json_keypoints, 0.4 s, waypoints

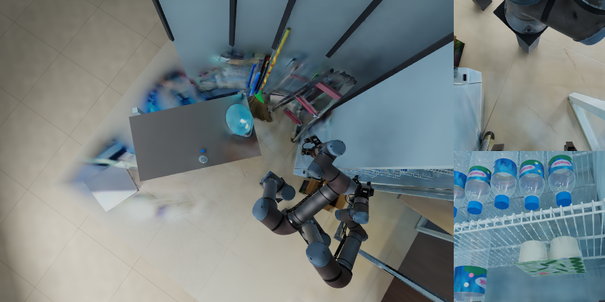R 460 20 221, 81 37 -46, -41 91 0, 87. L 197 404 363, 1 0 -100, -68 73 -1, 50. Camera -272 614 1488, 6 9 -99, 82 -58 0
{"right": {"points": [363.5, -24.1, 276.4, 482.8, -28.5, 221.2, 438.2, 69.3, 221.7]}, "left": {"points": [196.1, 404.4, 483.2, 173.2, 429.6, 362.9, 221.1, 378.4, 363.6]}}

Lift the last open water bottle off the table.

{"right": {"points": [208.3, 13.4, 316.7, 326.5, -9.2, 263.8, 297.3, 94.2, 263.5]}, "left": {"points": [196.0, 404.5, 483.2, 173.0, 429.9, 362.8, 221.3, 378.2, 363.5]}}
